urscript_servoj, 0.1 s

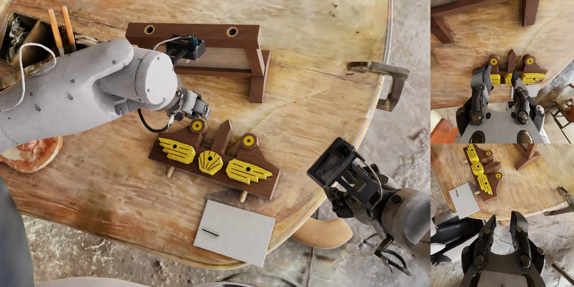R joints -14 -12 -7 -121 -26 -13 19, 362 -151 146, 36 67 -64, 88 -47 0, 30. L joints 18 -53 -13 -95 11 50 -68, 451 136 114, 20 -7 -98, -7 -100 5, 40. Camera 179 -161 851, 26 30 -92, 27 -94 -23
servoj([-0.2429, -0.2031, -0.1264, -2.1148, -0.4584, -0.2208, 0.3272]) # right
rq_move(191) # right
servoj([0.3198, -0.9316, -0.2258, -1.6495, 0.1976, 0.8746, -1.1904]) # left
rq_move(171) # left

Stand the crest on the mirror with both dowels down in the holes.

rq_move(190) # right
servoj([0.3511, -0.9881, -0.1989, -1.6170, 0.2156, 0.8976, -1.1611]) # left
rq_move(168) # left
